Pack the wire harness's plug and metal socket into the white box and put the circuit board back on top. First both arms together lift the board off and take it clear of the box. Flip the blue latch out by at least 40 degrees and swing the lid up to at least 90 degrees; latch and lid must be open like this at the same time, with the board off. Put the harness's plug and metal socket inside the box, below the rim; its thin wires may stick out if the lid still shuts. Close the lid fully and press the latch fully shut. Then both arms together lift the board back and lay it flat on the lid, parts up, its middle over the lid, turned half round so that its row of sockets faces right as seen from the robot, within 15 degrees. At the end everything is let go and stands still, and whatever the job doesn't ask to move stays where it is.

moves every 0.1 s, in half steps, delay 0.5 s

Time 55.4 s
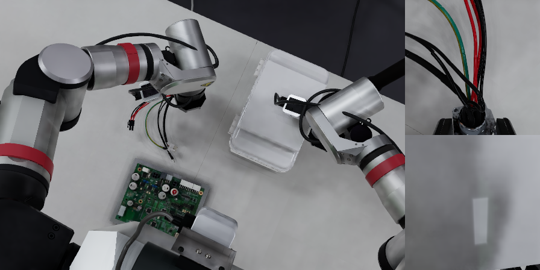C581 R573769297510599509541488590051e585681236 L493778319490600498471499596036e448681297

R500504496507504521500 L496486506
R499504498506502519500 L498488505
R496502502511502524500 L497488503
R499504498508504523500 L497486503
R497502499507504521500 L498486505
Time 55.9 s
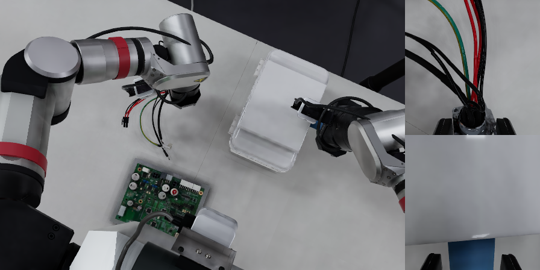C581 R572769297480595524544487589051e593683225 L490775320490600498471499596036e444679299

R496500500509504520500 L498488505
R497502499508504518500 L498488505
R496502502505502515500 L497488503
R496500502502502510500 L499492503
R496500502502502510500 L501492502
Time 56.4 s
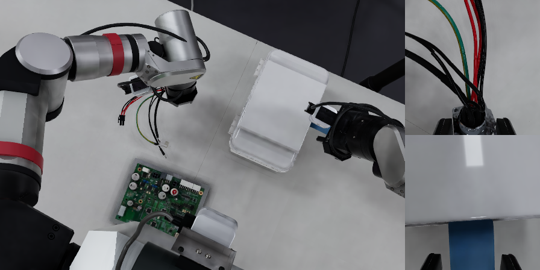C581 R572769297463588531546488588051e593686220 L488773321490600498471499596036e442677300

R496500500503502512500 L501492502
R496500500503502512500 L500492504
R496500502503502512500 L500492504
R496502502503502512500 L500490504
R496500502503502512500 L501490502
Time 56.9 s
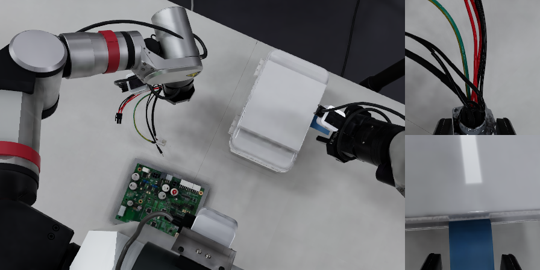C581 R572769297453581536548488587051e592689219 L487771321490600498471499596036e441676300

R496500502502502510500 L501492502
R497500503502502510500 L502492504
R497500503502502510500 L500492504
R498498505502502510500 L499492503
R498494505505502511500 L499492503
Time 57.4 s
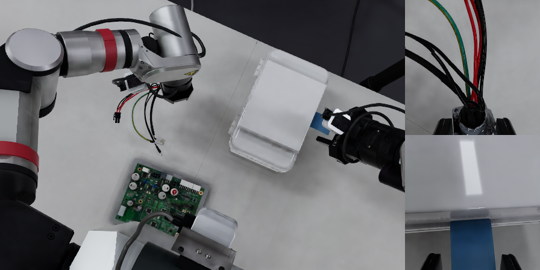C581 R572769297446574540549490587051e589691219 L486770322490600498471499596036e440675301

R498496505505502511500 L501492502
R499498507502502510500 L501492502
R498496510501502506500 L502494504
R500494509 L503494503
R501494506 L503496503
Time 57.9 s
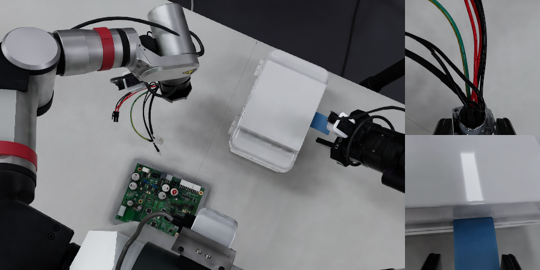C581 R572770296440568542550491586051e587692222 L486769322491600498471499596036e439675301

R501496506 L503496503
R501496506 L503496501
L503496501
hold
hold
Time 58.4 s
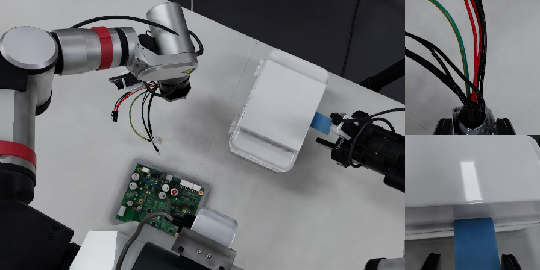C581 R572770296437564543551492586051e584693224 L485769322490600498471499596036e438674301

hold
hold
hold
R501498502500500500488 L493496503500490500490
R501496502500500500488 L485492506500478500490
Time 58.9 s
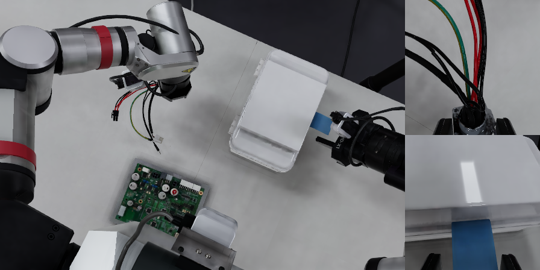C581 R572769297437564543551492586051e584692225 L486768322491600498471499596036e438674301

R501496502500500500493 L479490507500470500490
L476490506498466501490
R500502500500500500490 L475488509498466501490
R500502500500500500490 L475488509500466500490
R499500498500500500493 L477488508500466500490
R500500500500500500493 L477488508500466500490
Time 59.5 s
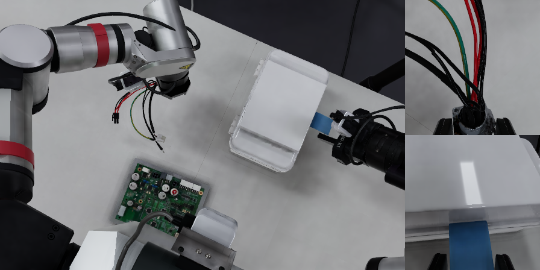C581 R572769297437564544551492586040e585692225 L484766324491600497458499591036e436673301

R500494500498500496485 L477488508500466500490
R498486501498500495485 L476488506500466500490
R497478499499498492485 L477488508500466500490
R497476499496498491490 L477486508500466500490
R496474500496498491490 L477486508500466500490
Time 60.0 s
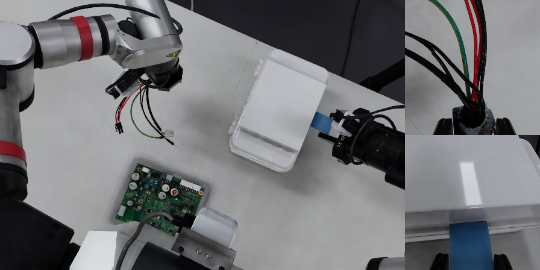C581 R572769297437564544551492585038e586692224 L478763326493600494431499572036e431671301

R495476498496500491490 L477486508498466501490
R493476499495500489490 L476486506498466501490e484480503
R493476499495498489490 L477484508500466500490e481478502
R492474501496498491490 L478484510502468499490
R490472502498498490490 L482484508500466500490
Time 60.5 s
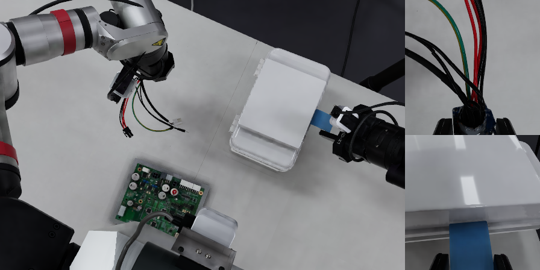C581 R572763298442570541550491586038e591690218 L473759328495600493411499546036e425668301

R490474502497498488490 L479484507500466500490
R491474504495498489490 L480484509500466500490
R489474505496498491490 L479484507500466500490
R487472506496498491490 L481484506500466500490
R486474504496498491490 L481482506500466500490
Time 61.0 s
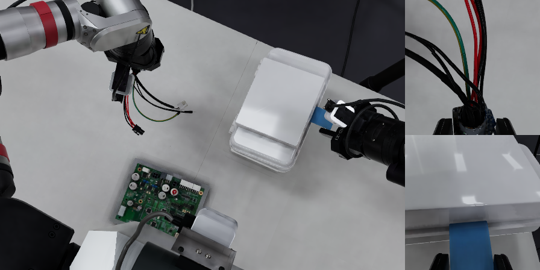C581 R570757298449577538550490586038e596685216 L467755331498600491401499516036e420664301

R486474504498498490490 L482482508500466500490
R486476504495500489490 L482482508500466500490
R485476505495498489490 L481482506500466500490
R485476506496498491490 L481482506500466500490
R485476505496498491490 L482482508500466500490
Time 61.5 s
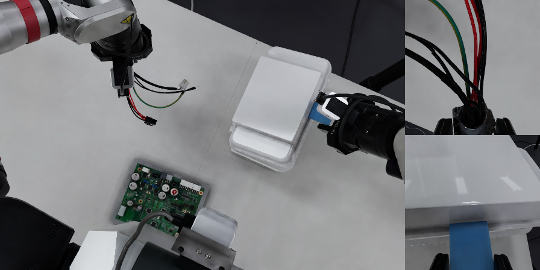C581 R568750299456583535549489587038e599679217 L463750333501600491401499483036e416660300

R483476505495498489490 L484480507500466500490
R483478505495498489490 L484480507500466500490
R483478505496500491490 L483480505500466500490
R483478505496500491490 L483480505500466500490
R481480506495498489490 L485480506500468500490
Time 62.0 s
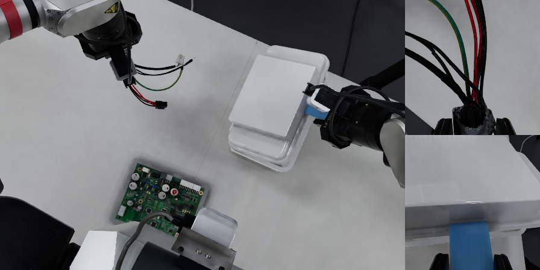C581 R564745301464588531548489587038e600675221 L458745335504600491412499453036e411657299

R480480509497498488490 L485480506500468500490
R479480507498498490490 L485478506500466500490
R479480507496498491490 L484478507502466499490
R479482507496498491490 L485478506502466499490
R478482510496500491490 L485478505500466500490
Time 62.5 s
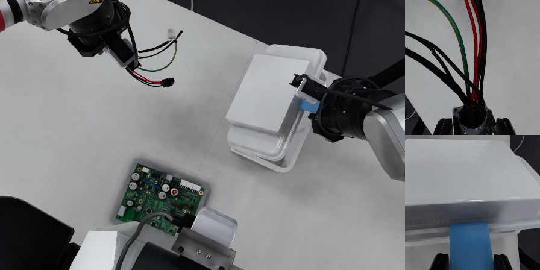C581 R561739302473592527547488588038e599671226 L454739337506600493431499427035e407653297

R478482510495500489490 L487478506500466500490
R477482508495498489490 L487478506500466500490
R479486507496498491490 L487476506500466500490
R480486509496500491490 L487476506500466500490
R480486509495500489490e478470534 L490474507500468500490
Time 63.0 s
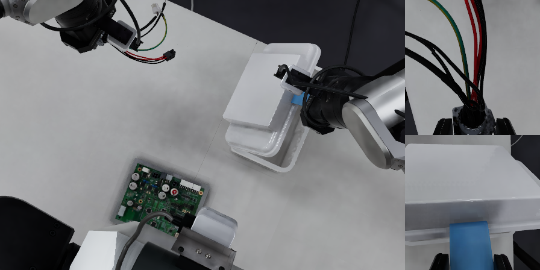C581 R556735305481595524546487588038e596668233 L450733339508600495458499409035e404648295

R478486510495500489490e478466534 L490474507500468500490
R478488510495498489490 L490474507502466499490
R478488510495498489490 L489476505500466500490
R478488510496500491490 L492476506500466500490
R478490510496500491490e470466531 L492474506500466500490
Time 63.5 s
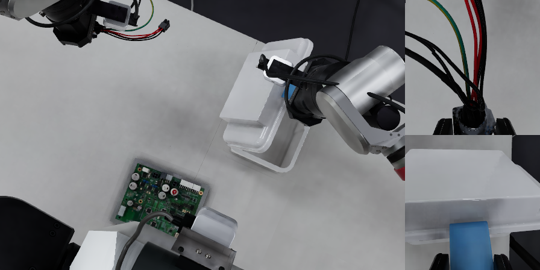C581 R550731307490598520544487589038e590665240 L446727340509600498490499401035e401644294

R478490510495500489490e466460532 L493478503502474499490
R478490510495500489490 L493482503503480501490
R476492511495500489490 L497492503500490500490
R476492511495500489490 L499496503
R474492511495500489490e455468527
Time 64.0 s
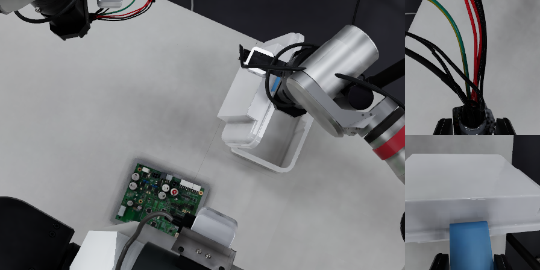C581 R545728309499599516543487589038e582660248 L444721341509600501522499403035e399641292

R478494510496500491490e454464525
R478494510498500490490
R481496511498500490490
R481496511496500491490
R484498509496500491490e454478514
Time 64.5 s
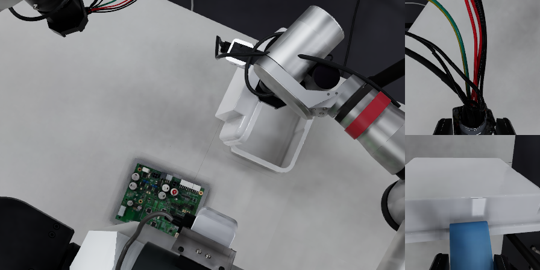C581 R538726312509599511541487590038e572654255 L443718341509600502531499405035e399639291

R485498506497500493490e457474512
R493498503
R491498504498500496490
R490498507498500495490
R489498505
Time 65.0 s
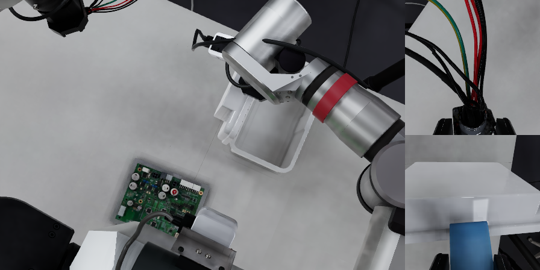C581 R533725315516598508540486591038e561650260 L443718342509600502531499405035e399639291

R491498504498500496490e469486505
R493498503e473484503
R493498505500500496490
R493500505500500496490 Le503490501
R493498505 Le503490501
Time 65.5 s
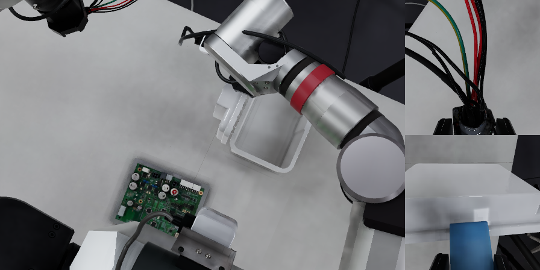C581 R530725316520598506539486591038e553648262 L443718342509600502531499405035e399639291

R495498504498500496490
R497498503
R495500502498500496490
R496500502e478496501
R496500502
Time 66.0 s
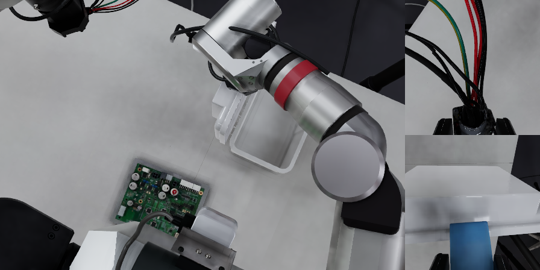C581 R528725317523597505539486591038e548647263 L443718342509600502531499405035e399638291

R496498502499500498490
R495500502
R496500502498500496490
R496500502
R496500502
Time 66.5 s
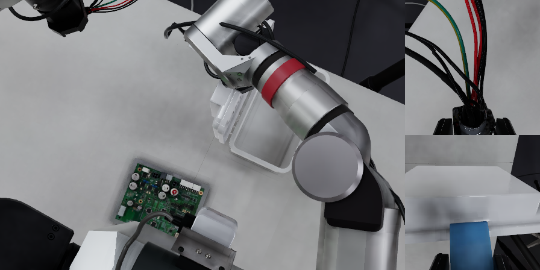C581 R527725317525597504539486591038e543647263 L443718342509600502531499405035e399638291

R496500502499500498490
R496500502
R496500502498500496490
hold
hold
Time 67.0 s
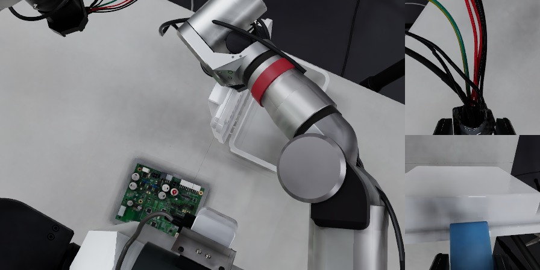C581 R526725318527596503538486591038e539648263 L443718342509600502531499405035e399638291

hold
hold
hold
hold
R495504502503500507490
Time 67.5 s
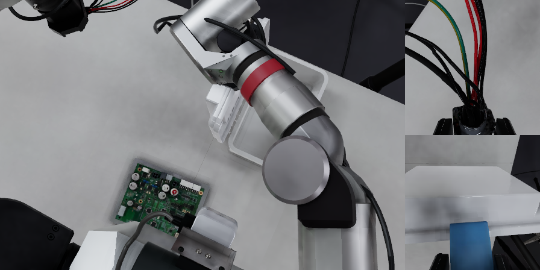C581 R525725318529596502538486592038e537649262 L443718342509600502531499405035e399638291

R487510506506500515490
R480514509509500520490
R477516508509500520490
R479518507509500520490
R479520507509500520490
R481522506507500521490
R481522506506498519490
R488514503505500511490
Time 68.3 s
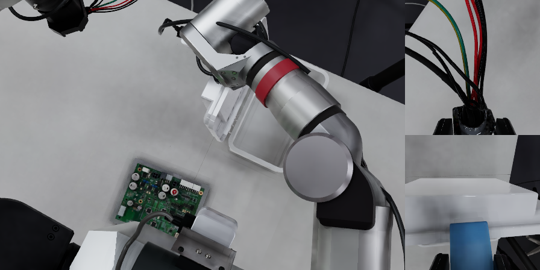C581 R522727320517598508540486590038e543648263 L443718342509600502531499405035e399638291

R492510501504500509490
R490512502505498511490
R490512502504500509490
R490510502503500507490
R494506501
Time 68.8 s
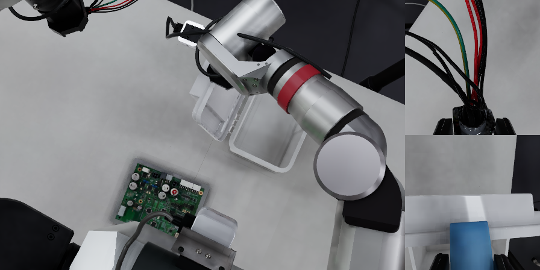C581 R517732322501599515543486589038e550650262 L443718342509600502531499405035e399638291

R497502499
R497502499498500501515
R497502499498500501515
R497500499501500502512
R497500499
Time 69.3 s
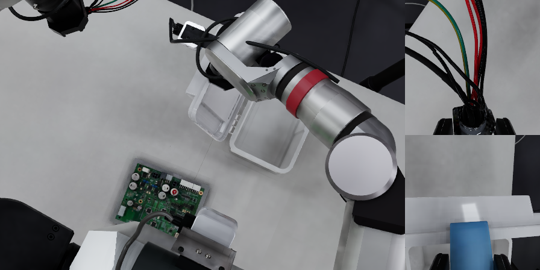C581 R515734323495598518543486589038e553651262 L443718342509600502531499405035e399638291

hold
hold
hold
hold
R497500499
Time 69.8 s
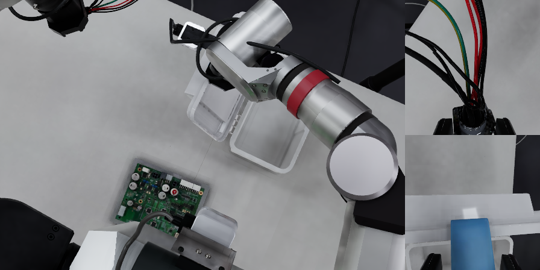C581 R515734323494598518543486589052e554651262 L443718342509600502531499405035e399638291

R497490499
R497480499
R497472499
R497470497
R497472497
R497474499
R499484498
R500494500
